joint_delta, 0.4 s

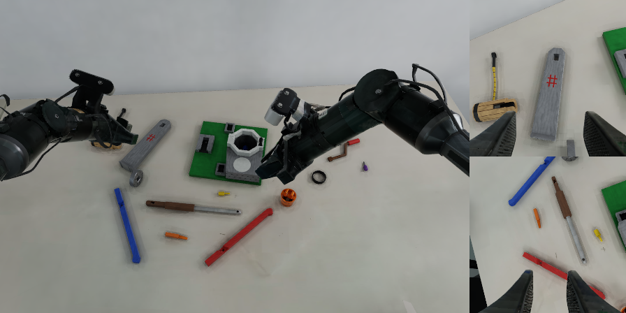R joints 21 96 -77 41 66 -51, 297 -46 239, 2 66 -75, 85 -41 -34, 28. L joints 6 98 -67 -23 27 43, 447 261 197, 64 -16 -76, -39 -91 -14, 54. Camera -2 27 714, 56 -3 -83, -5 -100 0

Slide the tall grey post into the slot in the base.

R510467530516490519501 L509621401482554536499
